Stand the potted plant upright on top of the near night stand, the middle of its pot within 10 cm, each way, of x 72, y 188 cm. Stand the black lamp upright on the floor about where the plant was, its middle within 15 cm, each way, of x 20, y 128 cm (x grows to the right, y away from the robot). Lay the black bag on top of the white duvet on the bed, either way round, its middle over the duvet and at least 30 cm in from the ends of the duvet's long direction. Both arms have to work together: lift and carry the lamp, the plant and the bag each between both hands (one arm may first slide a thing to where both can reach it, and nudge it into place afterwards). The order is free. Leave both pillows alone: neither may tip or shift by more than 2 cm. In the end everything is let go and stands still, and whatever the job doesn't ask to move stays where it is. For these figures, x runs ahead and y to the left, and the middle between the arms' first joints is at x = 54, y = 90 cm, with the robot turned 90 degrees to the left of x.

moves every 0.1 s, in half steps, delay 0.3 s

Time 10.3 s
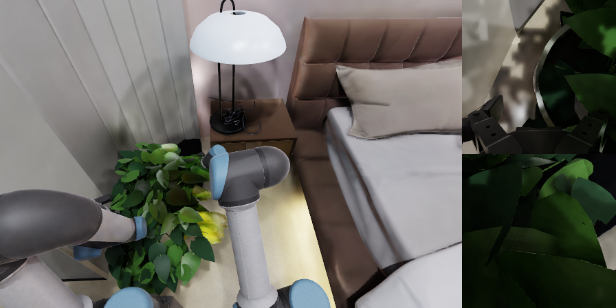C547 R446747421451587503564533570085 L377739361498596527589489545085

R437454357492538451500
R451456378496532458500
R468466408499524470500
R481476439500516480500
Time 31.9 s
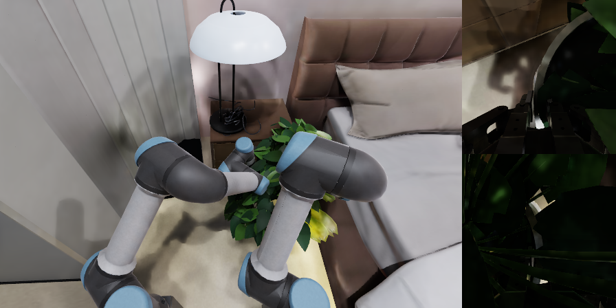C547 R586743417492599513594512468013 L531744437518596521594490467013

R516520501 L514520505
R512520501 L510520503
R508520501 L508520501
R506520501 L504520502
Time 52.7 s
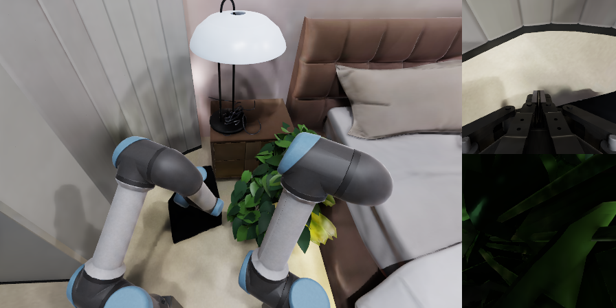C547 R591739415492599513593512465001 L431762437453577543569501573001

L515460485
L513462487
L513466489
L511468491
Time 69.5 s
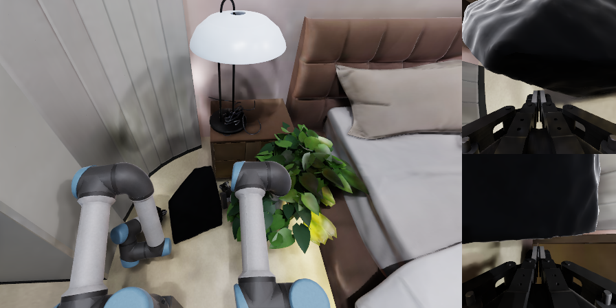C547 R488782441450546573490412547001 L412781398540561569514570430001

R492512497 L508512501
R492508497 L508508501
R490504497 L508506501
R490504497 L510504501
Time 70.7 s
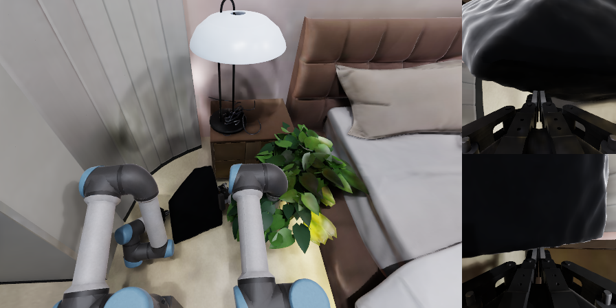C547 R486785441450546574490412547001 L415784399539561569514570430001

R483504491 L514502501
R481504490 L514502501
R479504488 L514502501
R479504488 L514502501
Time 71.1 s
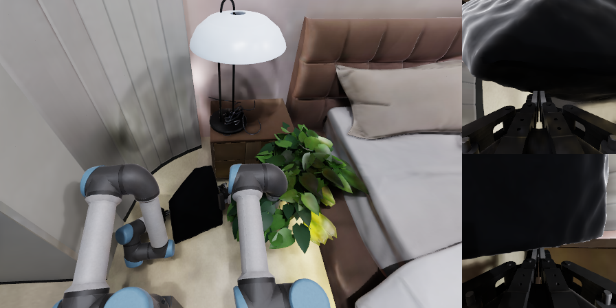C547 R486785441451546574490412547001 L415784399539561569514570430001

R479502488 L514502499
R479502486 L514502499
R479502486 L512502499
R479502486 L512502499
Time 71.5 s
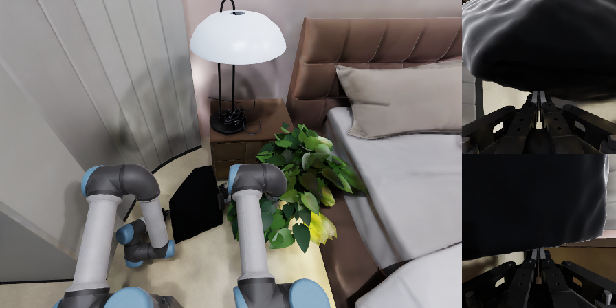C547 R486785442452546575490412547001 L416784399538561569515570430001

R479502486 L512502499
R479502486 L512502499
R479502486 L512502499
R479490486 L512488499
R479476486 L512476499
R481462486 L510460499
R481448488 L510446501
R481442488 L508440503
R483442489 L508440503
R483454489 L508452505
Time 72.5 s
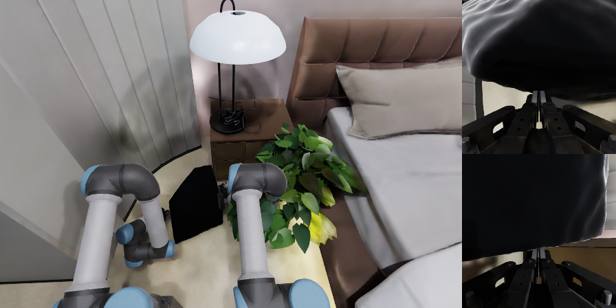C547 R486782441452546575490412547001 L416782398538562569515569430001

R483468489 L508464505
R483478489 L508476505
R481486490 L508484505
R483490489 L508486505
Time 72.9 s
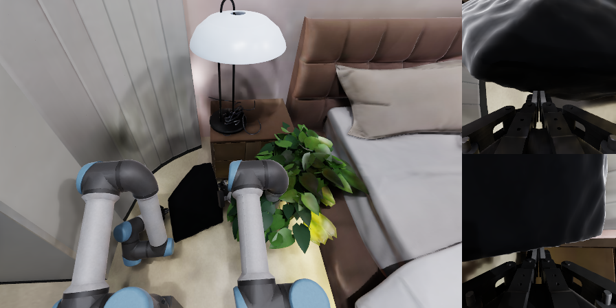C547 R486777441452546574490413547001 L416776398538562568515569429001

R483492489 L508488505
R483494489 L508490505
R481494490 L508490505
R493480485 L516476503
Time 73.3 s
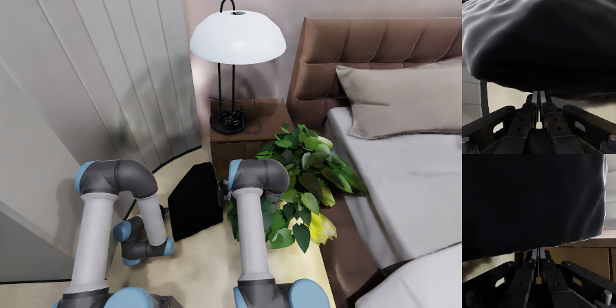C547 R486776441452546574490413547001 L416775398538562568515569429001

R502468480500494504499 L524464500504506498499
R518450472500494504499 L536446495504508498499
R529434465500494504499 L543430492504510498499
R541422460501496506499 L553418489504512496499
R549412460501496506499 L557408487504512496499
R557408459 L561404485504512496499
R563404460 L559404483502512496499
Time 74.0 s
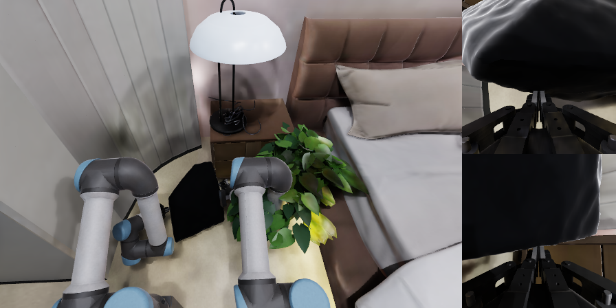C547 R489771438450546573490413548001 L419770397540562568513569429001

R565404460500500504499 L559406481502512496499
R567404460 L557406481502512496499
R569404462500500504499 L556408479502510496499
R571404462 L556408479502510496499
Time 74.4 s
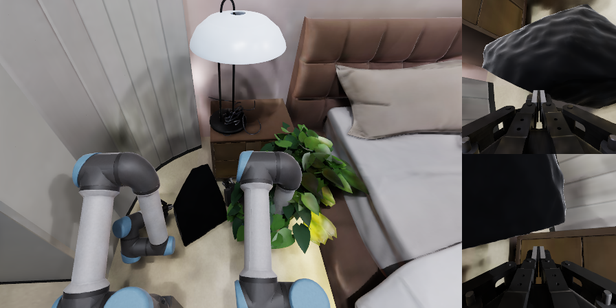C547 R495762434448545573492413548001 L425760395544560566511570429001

R571404462500500504499 L556408479500510496499
R571404462501500506499 L556408479500510496499
R571404462 L556408479500510496499
R571404460 L556408479500512496499
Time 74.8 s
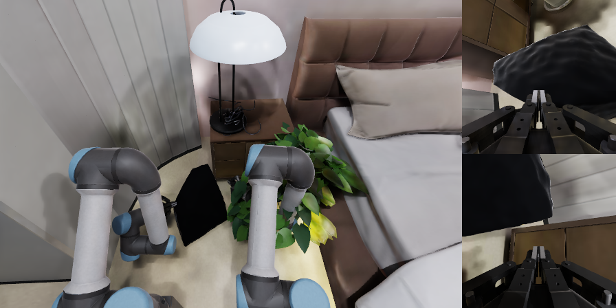C547 R503750429447544573493413548001 L433748393549559564509570429001

R571406460500500504499 L556408479500512496499
R571406460 L559408481500512496499
R573408462500500504499 L559408481500512496499
R573408462 L561410483500512496499
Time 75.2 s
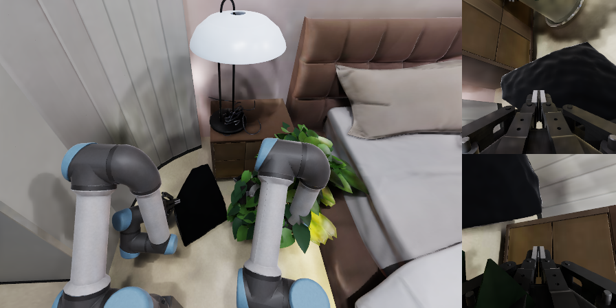C547 R512739424446543572495413548001 L440737390553558562506570429001

R575408463500502504499 L561410483500512496499
R575408463 L561412485502512496499
R575410463500504504499 L563412486502512496499
R577410463 L563412488500512498499
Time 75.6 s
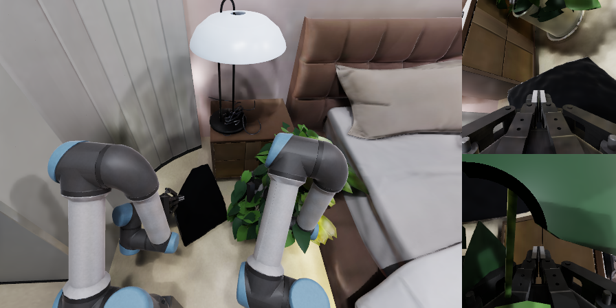C547 R519729420446543572496413548001 L446728388556557559504570429001

R577412465500504504499 L565412490500512498499
R579414465500504504499 L566414492500512498499
R579414467500504504499 L566414494500512496499
R581416467500504504499 L568416496500514496499
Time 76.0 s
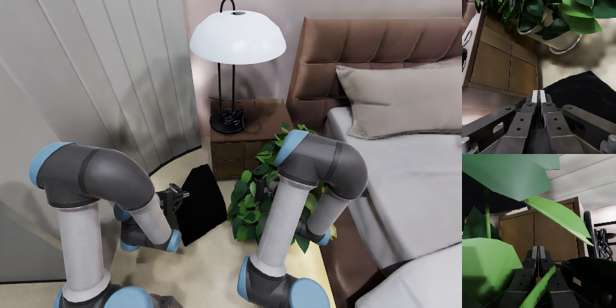C547 R528719416446542573498413549001 L454717387560556557501570429001

R582416469500506504499 L568416500500514496499
R584416469502506504499 L570416502500514496499
R586418470502506504499 L573416504500514498499
R586418470502508504499 L575418506500514498499
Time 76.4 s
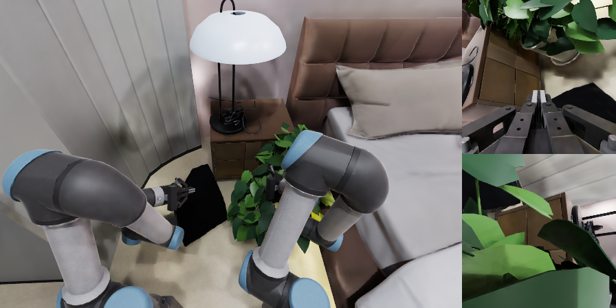C547 R539707412446541574500413549001 L463706386564556553498570429001

R586420472500508504499 L575418508500514498499
R586420472500508504499 L577418509500516496499
R588422472500508502499 L577420511500516496499
R588422472500508502499 L579420513500516496499
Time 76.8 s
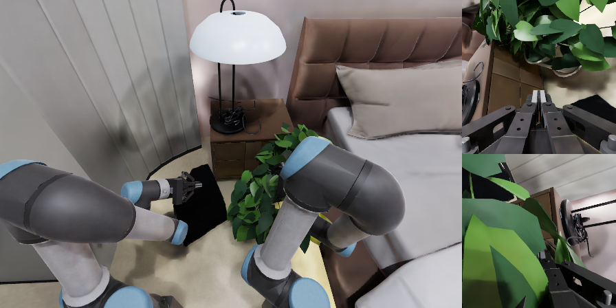C547 R548699409447540575503412548001 L470698387567555549495570429001

R590422474502508502499 L579420513500516496499
R590422474502508502499 L582420515500516498499
R590420476502510502499 L582420515500516498499
R590420476502510502499 L582420517500516498499
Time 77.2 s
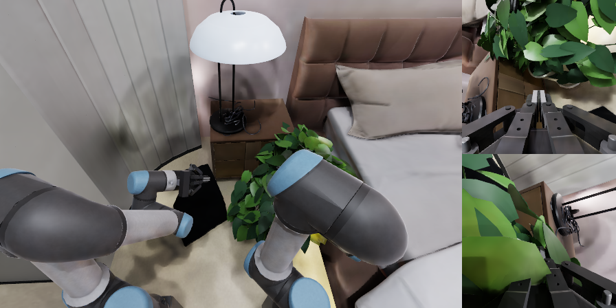C547 R559689405449539577506413549001 L481688388572554543490570429001

R590420478502510502499 L584420517502516496499
R592422478502510502499 L584420519502516496499
R592422478502510502499 L586420519502516496499
R592422478502510502499 L586420519500518496499
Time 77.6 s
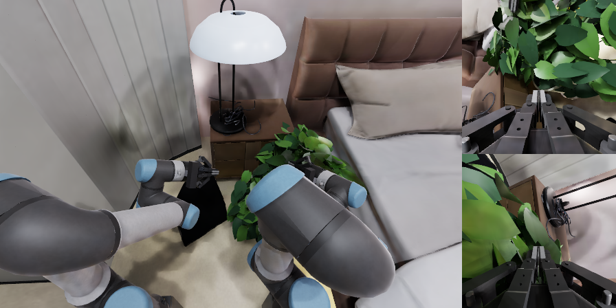C547 R569681403451538578508413548001 L489680390575554539486570429001

R592422478500510502499 L588420518500518498499
R592422478500510502499 L588422518500518498499
R592422476500510502499 L590422518500518498499
R592422476502512502499 L590422518500518498499
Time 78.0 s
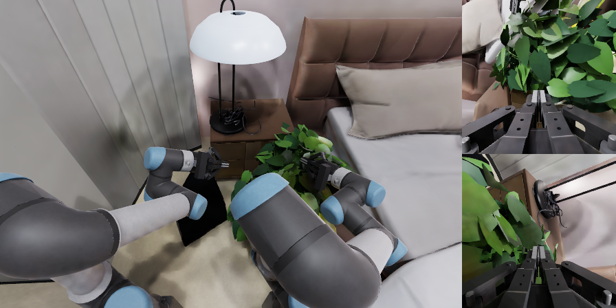C547 R580672401454537580511413547001 L499671392578553534483570431001

R594424474502512502499 L592424518500518498499
R594424474502512502499 L592426518500518498499
R594426472502512502499 L592428518500518498499
R594426472502510502499 L592430516498518498499
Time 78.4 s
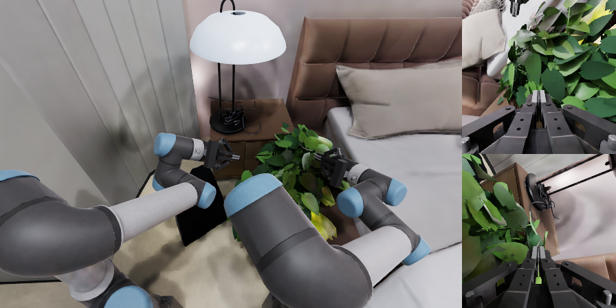C547 R591663398457537582514413547001 L510661395581552528478570432001

R588432470502510500499 L590436514498516498499
R584436471502510500499 L585440511498516498499
R576444473502508500499 L577448509498514498499
R568450474500508502499 L571454508500512498499
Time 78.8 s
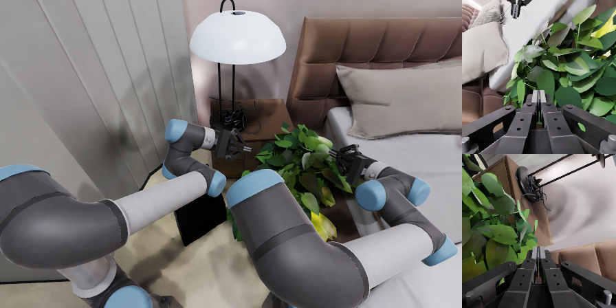C547 R602654395460536584518413545001 L521653397583551522474570434001

R550464480500506502499 L551468506500510498499
R535476487 L534480503
R521488492 L518490502
R512494495 L510496501
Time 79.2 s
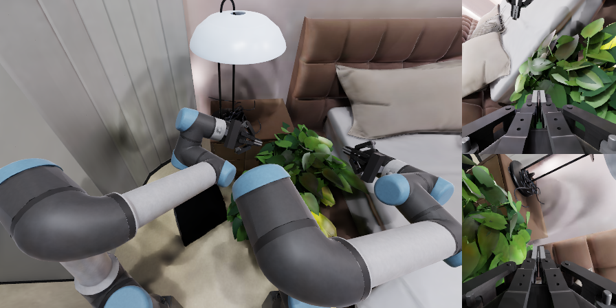C547 R611647392463535586519412544001 L531646398585551516470570435001

R508498497 L504498502
R504498498
hold
hold
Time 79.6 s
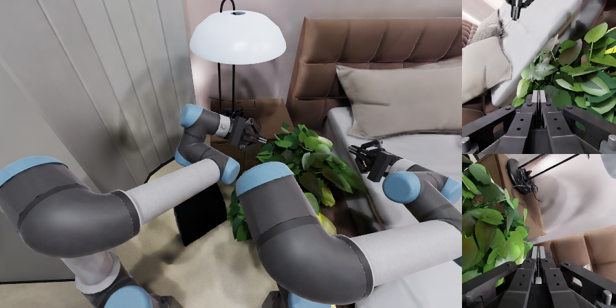C547 R614645391464535586521413544001 L534644398585550514469570436001

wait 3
L496506502
L491518507502496500499
L477538514506492497499
L462562523510488495499
L442584529513484493499
L424602531517480492499
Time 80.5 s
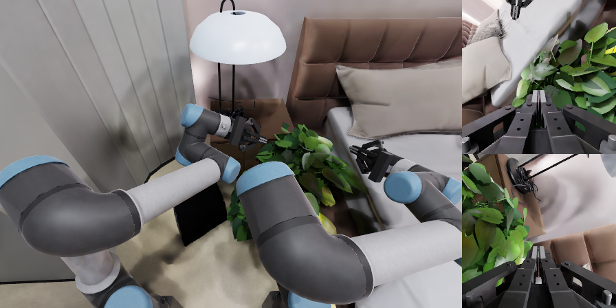C547 R614645390464535587521413544001 L534645399585550515470571436001

L408614528519476490499
L391620520521474490499
L378620511523472488499
L369614497523472488499
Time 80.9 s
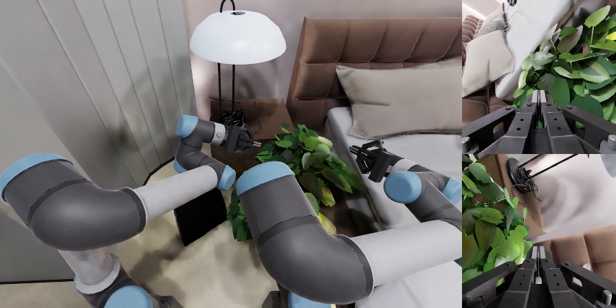C547 R614645390464535587521413544001 L528653402585547522475575438001

L366604486523472488499
L367590475523472488499
L375576467521474490499
L386560464519476490499
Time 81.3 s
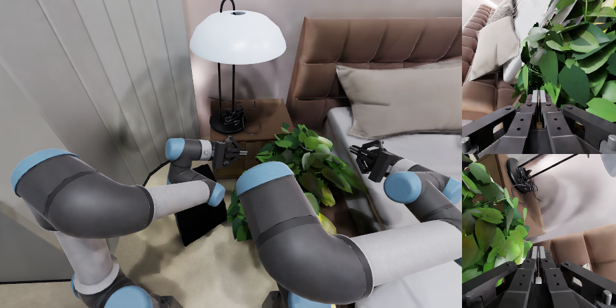C547 R614645390464535587520412544001 L513669403584539537486582444001

L405546466515480493499
L427530472512486495499
L452520480506490495499
L471510488504494498499
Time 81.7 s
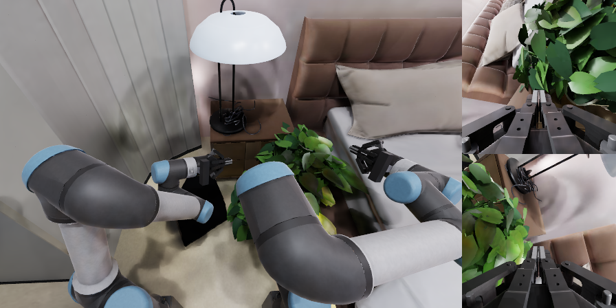C547 R614645390464535587520412544001 L500677400582533547494586450001

L483506493
L490504497
L494502499
L494502499
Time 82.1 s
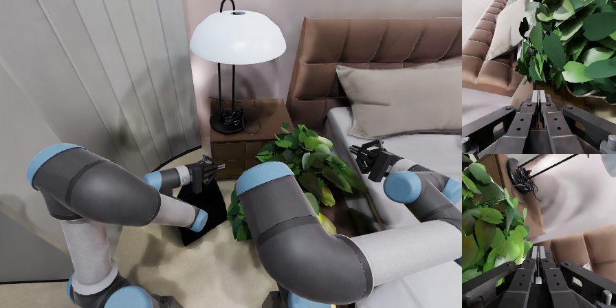C547 R614645390464535587520413544001 L494680398580529552498588453001

L496502500
hold
hold
L490512505498498500499
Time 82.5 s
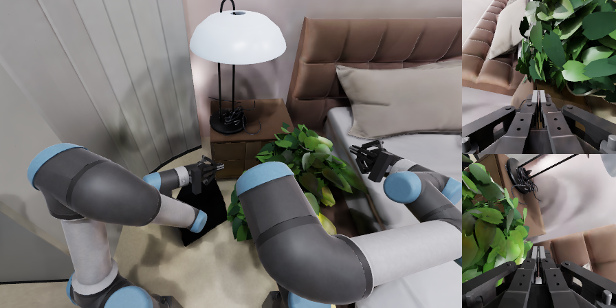C547 R614645390464535587521413544001 L493680397580529553499589454001

L468544519496490502499
L431594536494478505499
L384652552491466509499
L334706555487452511499
L357674543489460509499
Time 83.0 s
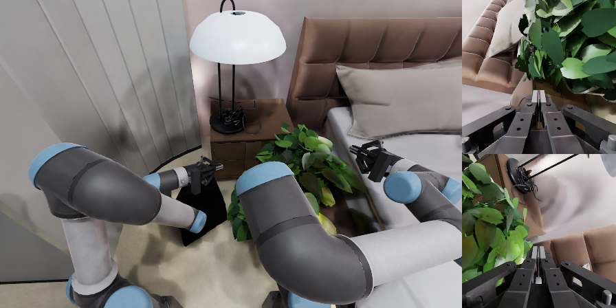C547 R614645390464535587521413544001 L491683399578530555499588453001

L324700527487452511499
L294720506485446511499
L331678497487456511499
L303696473485448511499
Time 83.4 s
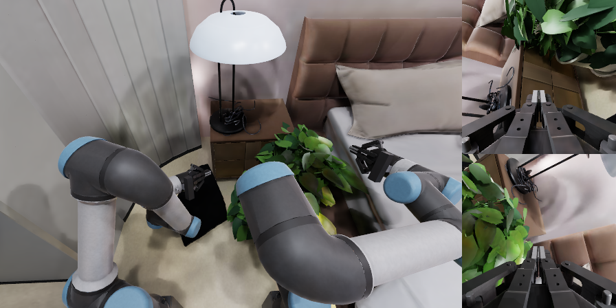C547 R614645390464535587521413544001 L475702405568535565504586449001

L355642472489462509499
L333656450487456509499
L321662427485454509499
L356628436489462507499
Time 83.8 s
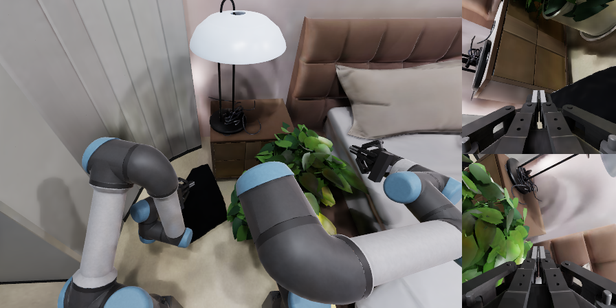C547 R614645390464535587521413544001 L451729404550543575512583445001

L353626422489462509499
L371608421489466507499
L396586431491472507499
L427560448494480505499
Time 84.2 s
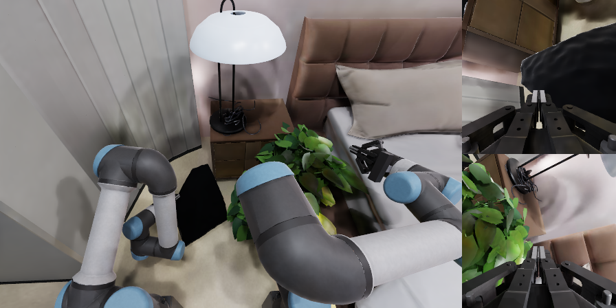C547 R614645390464535587521413544001 L434744398536548580518581444001

L457536468496488502499
L479518484498494502499
L489510493
L496504496
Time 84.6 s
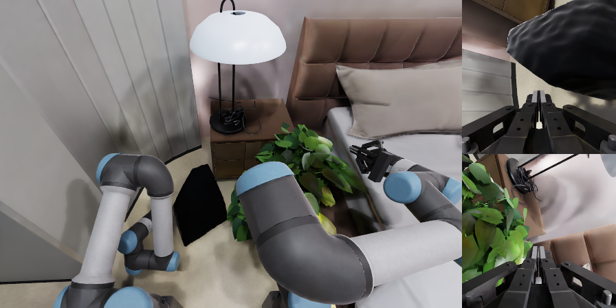C547 R614645390464535587521413544001 L420755390525552582522579443001

hold
hold
hold
R495508506498498500499
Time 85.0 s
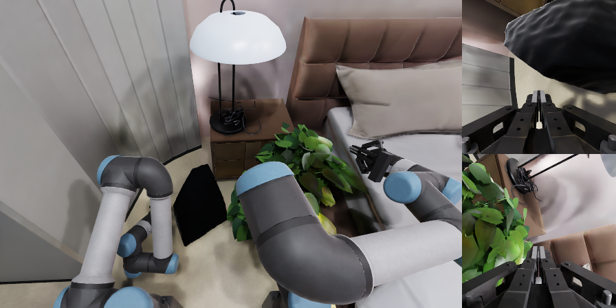C547 R614645390464535587521413544001 L418757388523552582523579443001

R474530526490488505499
R443562555481478510499
R403602585469464517499
R361640612456452520499
R321674630445444519499
R350644603455454514499
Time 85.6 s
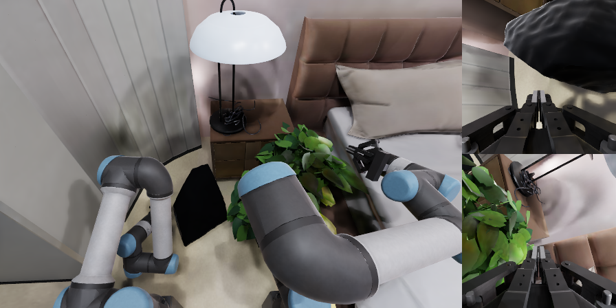C547 R610649394458538583520415549001 L418757388523552582523579443001

R324664604451452510499
R302678596448452505499
R340642574458462502499
R319656568456462498499
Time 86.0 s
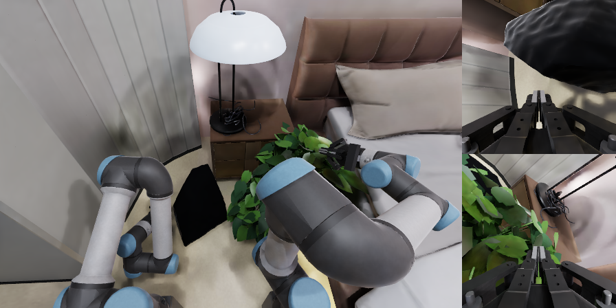C547 R591668408439548563514429569001 L418757388523552582523579443001

R316656556457464496499
R321650546461466493499
R350624535469472493499
R395586521479482494499
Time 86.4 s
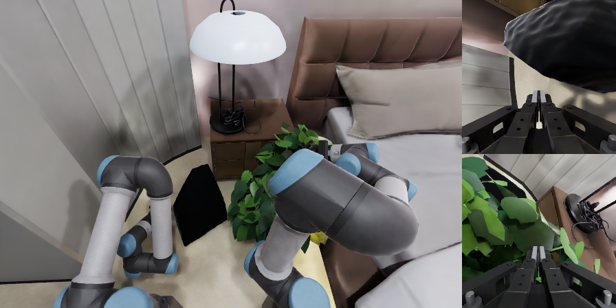C547 R569687417430558541502443582001 L418757388523553582523579443001

R439552513488490495499
R468528507494494497499
R486514505
R494508505
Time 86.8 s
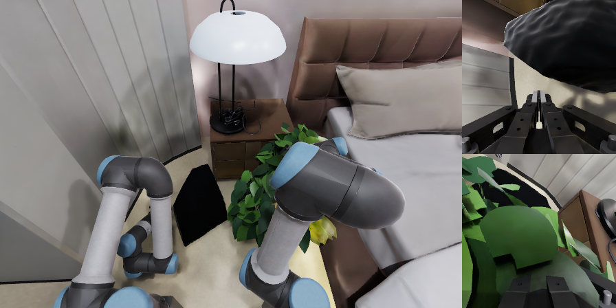C547 R552701421427564526491454588001 L418757388523553582523579443001

R498504504
hold
hold
hold
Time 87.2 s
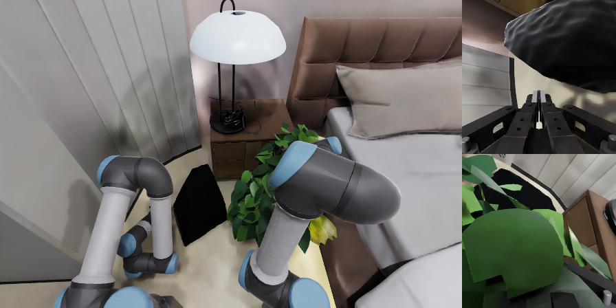C547 R551702421428565524490455589001 L418757388523552582523579443001

hold
R491512509498498498499
R459546536491492491499
R408600572484486479499
R347660610479480466499
R362642596483482469499
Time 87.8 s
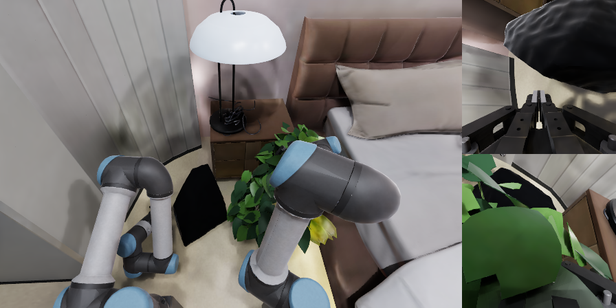C547 R550703422428565524489455589001 L418757388523552582523579443001

R311684611484480459499
R352640581489486469499
R305676585493486464499
R347634562496492472499
